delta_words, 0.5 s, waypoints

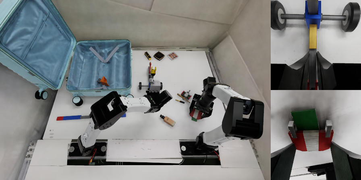R 370 833 317, -1 100 -1, 88 0 -48, 69. L 97 823 437, -1 55 84, 100 1 0, 14. Camera 850, -1 86 51, 100 1 0

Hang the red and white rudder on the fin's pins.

R right 1 up 50 away 4 tipaway 1 close 41 L right 0 tipaway 0 close 14
